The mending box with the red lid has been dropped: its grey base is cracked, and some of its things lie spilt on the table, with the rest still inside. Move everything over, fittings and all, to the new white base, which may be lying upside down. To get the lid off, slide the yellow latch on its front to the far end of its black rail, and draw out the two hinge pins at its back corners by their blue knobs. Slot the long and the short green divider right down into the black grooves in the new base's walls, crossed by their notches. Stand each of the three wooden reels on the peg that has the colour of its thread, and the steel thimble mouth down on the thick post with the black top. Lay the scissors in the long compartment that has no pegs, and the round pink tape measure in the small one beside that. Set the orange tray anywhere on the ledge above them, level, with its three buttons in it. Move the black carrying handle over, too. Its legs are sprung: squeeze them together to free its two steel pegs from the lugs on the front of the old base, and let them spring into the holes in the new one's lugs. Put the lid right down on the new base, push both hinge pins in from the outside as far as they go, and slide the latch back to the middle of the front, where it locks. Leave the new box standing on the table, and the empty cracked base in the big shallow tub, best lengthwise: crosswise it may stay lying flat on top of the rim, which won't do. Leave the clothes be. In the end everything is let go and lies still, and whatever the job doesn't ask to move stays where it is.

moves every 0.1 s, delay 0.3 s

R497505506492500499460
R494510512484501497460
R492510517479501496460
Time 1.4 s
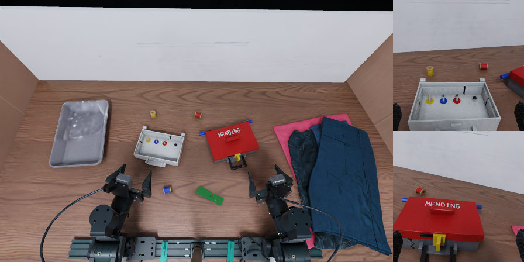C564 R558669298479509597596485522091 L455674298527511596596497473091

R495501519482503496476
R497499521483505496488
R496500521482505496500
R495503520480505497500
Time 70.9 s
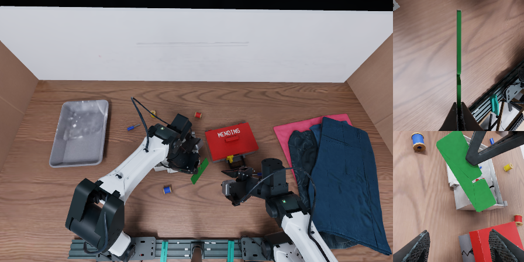C564 R526684293422550537504445584047 L502685298548586483580449468002

R505493494483507520500 L477509530512479518499
R506494494482507520500 L477509528513479517499
R506494494482507519500 L479508526513479517499
R507494495483507519500 L480508524513479517499
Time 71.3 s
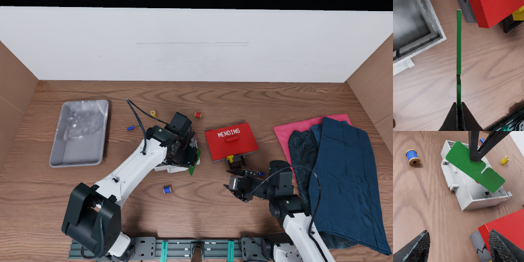C564 R529683293418542539522462590047 L499687307538593503591464479002

R507494495483507519500 L480507524514479518499
R508495496483507519500 L479509525514478518499
R507495496484507518500 L478511526514479517499
R504496495487504515500 L479511521510483514499
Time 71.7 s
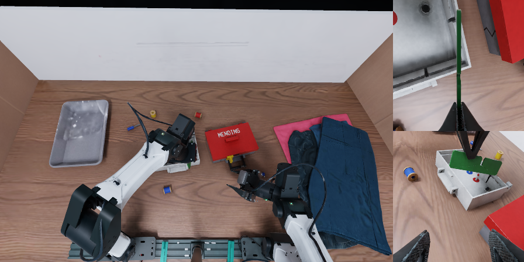C564 R533683294416535541536479591047 L497689313527595518596475490002

R500497494491501510500 L481517515506487513499
R498496495495499507500 L485521511503490512499
R498496497498499504500 L487524508502492511499
R499497497499499503500 L488523506501493510499
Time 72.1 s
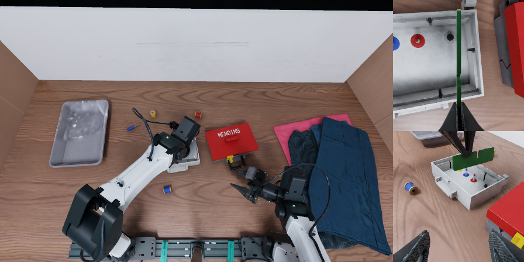C564 R536682294415528545546498589047 L495690319514593533599484503002

R499498497 L489521506501494510499
R499498498 L490520506501494510499
R499498498 L490520506501495509499
L490519506501495509499
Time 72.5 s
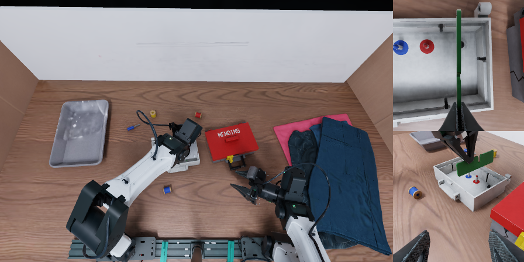C564 R536682293414527544546502589047 L494694320508593536599489509002

L490516505501496508499
L490514503500497508499
L491512503500497507499
L491512503500498507499
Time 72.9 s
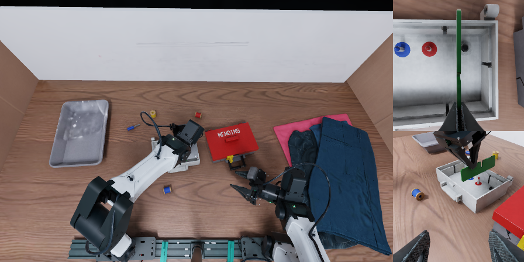C564 R535681293414526543545503589047 L494697321504593537599491511002

L491512503500498507499
L492512503500498507499
L493509502500498506499
L495504502501499504499
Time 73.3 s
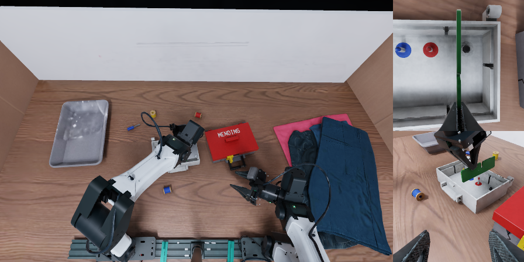C564 R535681293414526543545503589047 L493697322503593537599492512002

L497501501
hold
hold
hold
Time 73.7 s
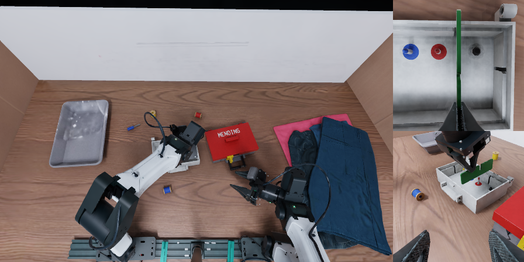C564 R535681293414525543545503589047 L492699322497593538599497513002

hold
L501503500
L502505500499500500499
L501508499
L501509499498500501499
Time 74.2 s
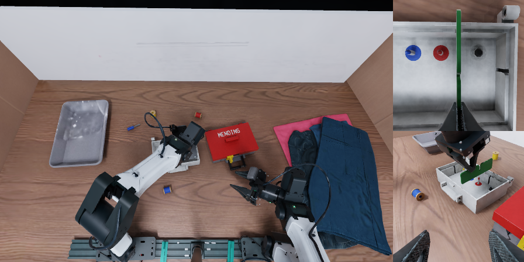C564 R535681293414525543545503589047 L491700322497592538599498514002

L501508500
L501509500498500501499
L501505500
L501503500
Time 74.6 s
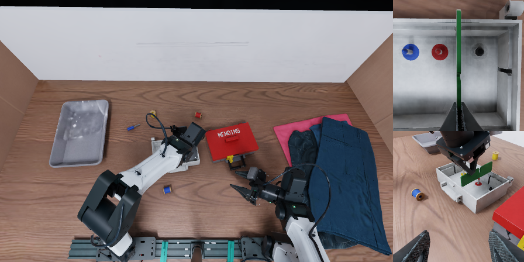C564 R535681293414525543545503589047 L492702322496593537599499513002

L501502501
hold
hold
L501499501
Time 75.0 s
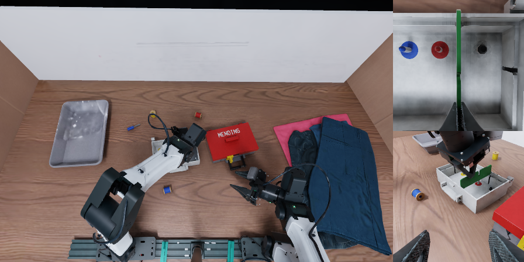C564 R535681293414525543545503589047 L492704322495593536599500513002

L501498501
L501498501
L501498501
L501498501
L501499501
L501498501
L501498501
L501498502
L501498502
L502498501
L502498501
L501498501
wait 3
L500501500
L500503500
L500505500
L500507500499500501499
L500510500
L500512500
L500512501499500500499
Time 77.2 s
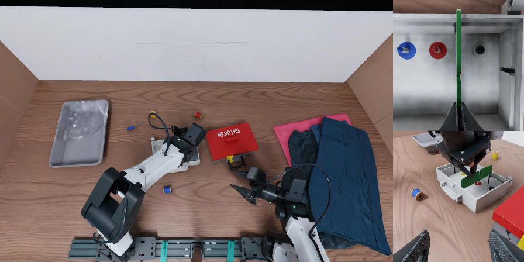C564 R535681293414526543546503589047 L492704322495593536599500513002

L499514500
L499513499
L498514497498500501499
L497515496497500502499
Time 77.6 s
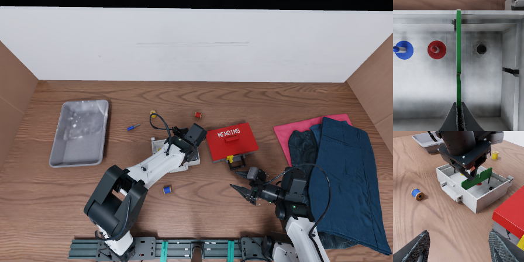C564 R535681293414526543546503589047 L492706323495593535599500513002

L497515496497500502499
L498515497
L498514497
L498514497
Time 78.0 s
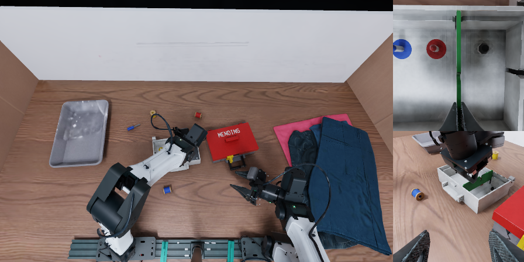C564 R535681293414526543546503589047 L493709323495594534599501513002

L497512496
L496510495
L496509495
L496509495
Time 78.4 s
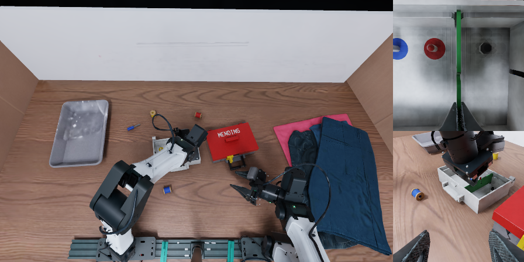C564 R535681293414526543546503589047 L493710323495594534599501513002

L496509495
L496509495
L496509494
L496507495
L497505496
L497504496
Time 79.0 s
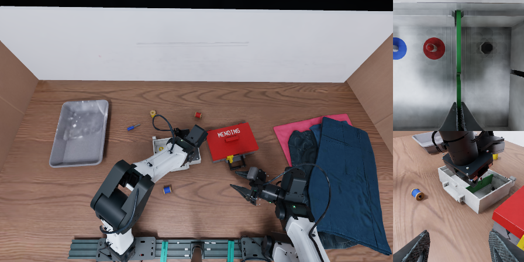C564 R535681293414526543546503589047 L493711323495594534599501513002

L497503497
L498502497
L498502498
L498502498
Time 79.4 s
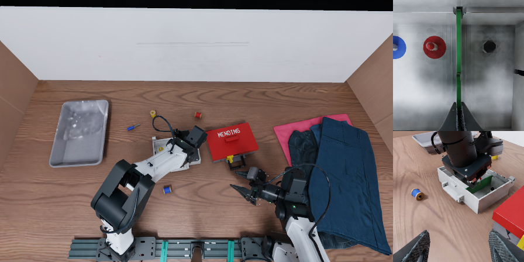C564 R535681293414526543546503589047 L493712323495594534599501513002

L498502498
L498502498
L498502498
L498502498
L499502498
L499502498
L499502498
L499502499
L499502498
L499502499
L499502499
L499502499
L499502499
L499502499499500500520
L499502498499500500520
L500499501500500500513
L504492506
L505492507503500498500
L505492507503500498500
R501500510495504496536 L506484507504500497500
